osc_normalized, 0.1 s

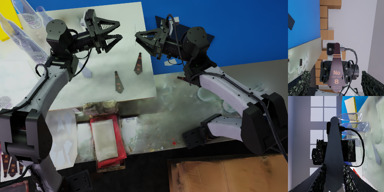R 369 -142 284, 64 77 -1, -1 0 -100, 26. L 419 -82 282, 0 -100 0, 1 0 100, 70. Camera 15 -11 851, 27 -12 -96, -35 -93 2

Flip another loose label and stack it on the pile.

[0.001, -0.001, -0.015, -0.003, 0.017, 0.010, 0.53, -0.017, -0.029, -0.004, 0.001, -0.003, 0.023, -0.49]
